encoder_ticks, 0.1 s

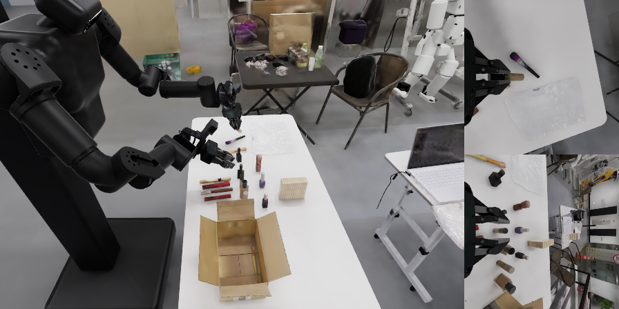R joints -45 -19 90 -87 -74 -7 -69, 490 12 145, 84 -1 -54, 0 -100 0, 30. L joints -24 22 -14 -78 105 7 80, 520 308 116, 24 9 -97, 93 -29 20, 12. Camera 492 -793 860, 0 77 -64, 100 -1 0
1536,1834,3072,1062,1202,1970,1266,30,1773,2300,1883,1166,3247,2133,2963,12

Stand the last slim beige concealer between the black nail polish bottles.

1536,1834,3072,1062,1202,1970,1266,32,1754,2257,1914,1172,3295,2102,3007,0
